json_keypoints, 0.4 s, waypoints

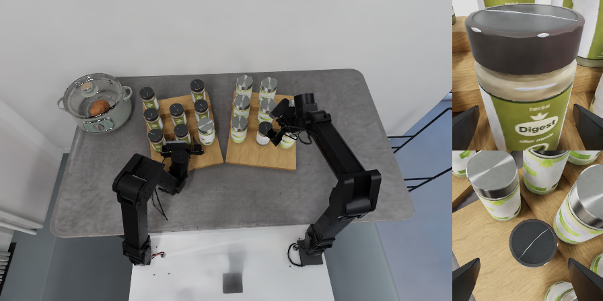R 412 -189 161, 41 45 -79, 74 -67 0, 77. L 444 163 46, 96 -1 -29, -1 -100 -1, 81. Camera -97 15 976, 46 -3 -89, -6 -100 0
{"right": {"points": [362.2, -243.5, 256.5, 375.9, -156.8, 161.4, 447.4, -222.0, 161.5]}, "left": {"points": [328.7, 163.4, 80.7, 443.1, 112.0, 45.5, 444.1, 213.2, 46.3]}}

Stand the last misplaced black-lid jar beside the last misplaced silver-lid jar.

{"right": {"points": [362.3, -243.5, 256.4, 376.2, -157.1, 161.3, 447.1, -221.8, 161.4]}, "left": {"points": [328.8, 162.7, 81.9, 443.0, 109.4, 49.0, 445.2, 210.6, 48.3]}}
